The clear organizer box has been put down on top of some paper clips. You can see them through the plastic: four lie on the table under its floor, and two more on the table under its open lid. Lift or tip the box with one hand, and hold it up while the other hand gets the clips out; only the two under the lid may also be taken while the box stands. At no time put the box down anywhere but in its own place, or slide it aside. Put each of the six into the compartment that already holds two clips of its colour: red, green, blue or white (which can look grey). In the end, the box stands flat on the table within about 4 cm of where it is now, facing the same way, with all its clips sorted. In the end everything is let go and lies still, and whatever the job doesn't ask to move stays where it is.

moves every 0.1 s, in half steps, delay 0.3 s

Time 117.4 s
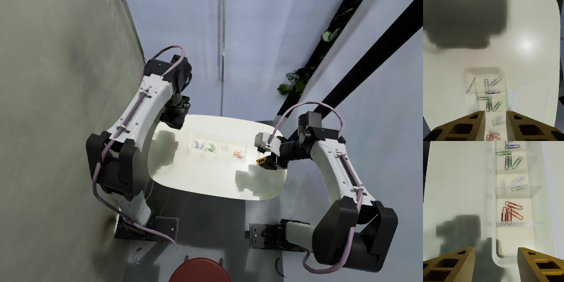C567 R542675309436576512521502598034 L473668336500600499526501597015

R510486512
R504488511
R504488511
R502486510
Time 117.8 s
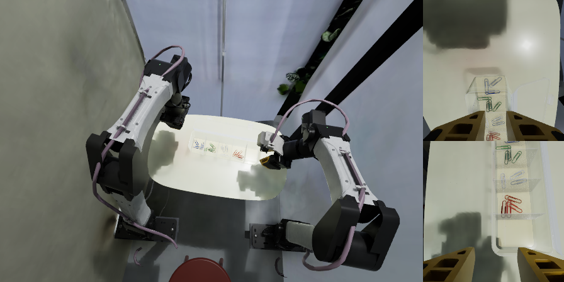C567 R544674309438577511521503598034 L473668336500600499526501597015

R502486510
R503490509
R501494504
hold
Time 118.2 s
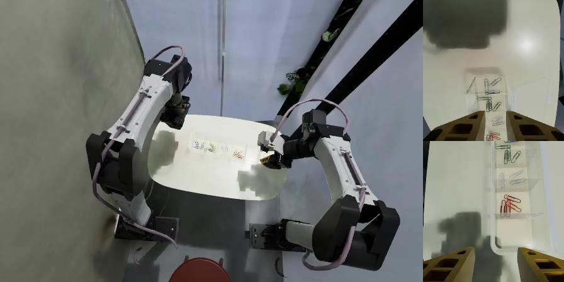C567 R544673310438578512521502598034 L473668336500600499526501597015

hold
hold
hold
hold
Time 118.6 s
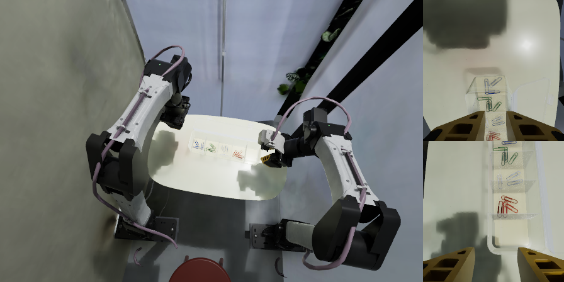C567 R545673310438578512521501598034 L473668336500600499526501597015

hold
hold
hold
hold
